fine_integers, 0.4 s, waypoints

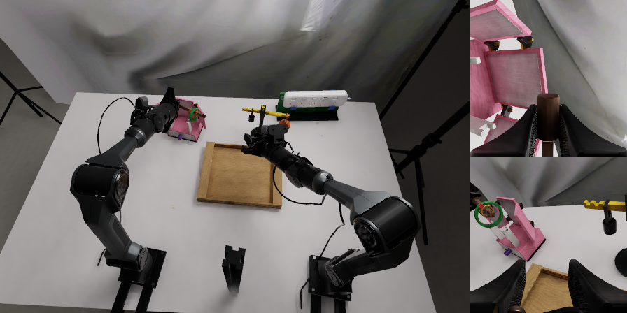R 378 -38 217, 73 57 -38, 43 -81 -40, 35. L 511 238 208, 84 -10 -53, 50 -23 84, 17. Camera -119 -6 930, 51 2 -86, 5 -100 0
37814,-3823,21684,-21980,-2381,-12707,3534,51111,23800,20824,18301,13639,9209,1654

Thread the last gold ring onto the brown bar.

35100,-10668,21189,-24384,-1827,-12044,3586,50888,27842,19978,15867,14140,10613,0
